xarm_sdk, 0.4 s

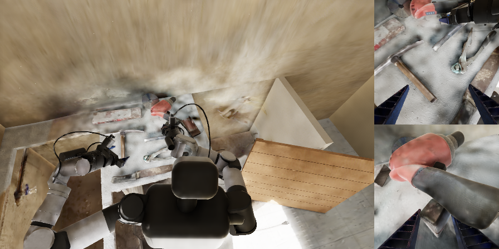R 573 114 23, 84 29 -45, 22 -95 -21, 52. L 305 339 161, 61 -43 -66, -58 -82 0, 103. Camera -150 15 1124, 55 -2 -83, 0 -100 3
right.set_servo_cartesian([572.5, 113.6, 23.1, -155.3, -60.3, -8.8])
right.set_gripper_position(430)
left.set_servo_cartesian([305.4, 339.3, 161.2, -179.8, -48.4, -35.3])
left.set_gripper_position(844)

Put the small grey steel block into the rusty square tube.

right.set_servo_cartesian([545.7, 110.8, 53.2, -154.5, -60.6, -9.2])
right.set_gripper_position(84)
left.set_servo_cartesian([305.3, 339.3, 161.1, -179.8, -48.4, -35.4])
left.set_gripper_position(850)
